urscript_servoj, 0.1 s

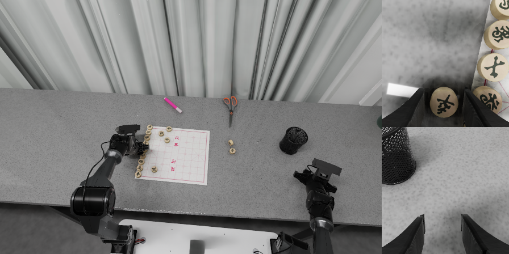R joints -22 55 -27 -1 18 -1, 256 -414 78, 70 -29 -65, -38 -93 1, 36. L joints 2 88 -56 1 41 -9, 349 319 15, 34 5 -94, 14 -99 0, 36. Camera -116 43 905, 56 3 -82, 6 -100 0
servoj([-0.3803, 0.9579, -0.4790, -0.0168, 0.3144, -0.0181]) # right
rq_move(163) # right
servoj([0.0285, 1.5441, -0.9847, 0.0142, 0.7076, -0.1494]) # left
rq_move(163) # left

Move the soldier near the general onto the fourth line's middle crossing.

rq_move(164) # right
rq_move(167) # left
